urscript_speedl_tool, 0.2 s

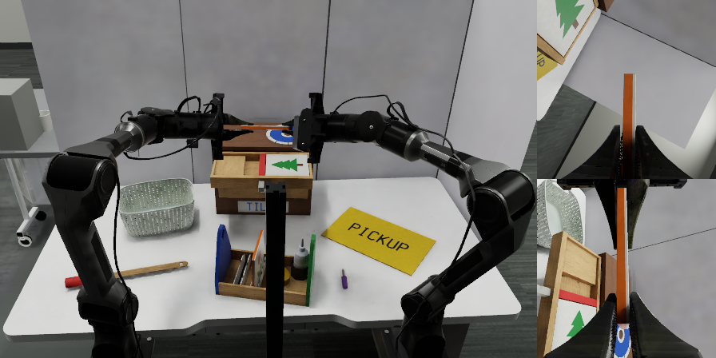R 44 470 947, -72 30 62, 2 -89 45, 8. L -49 491 992, 88 23 41, 2 -89 45, 8. Camera 870, 0 54 84, 100 0 0

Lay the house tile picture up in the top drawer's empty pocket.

speedl(in_tool([0.001, 0.007, -0.003, -0.03, 0.02, -0.01]), a=5) # right
rq_move(179) # right
speedl(in_tool([0.000, 0.002, 0.001, 0.00, 0.00, 0.00]), a=5) # left
rq_move(255) # left
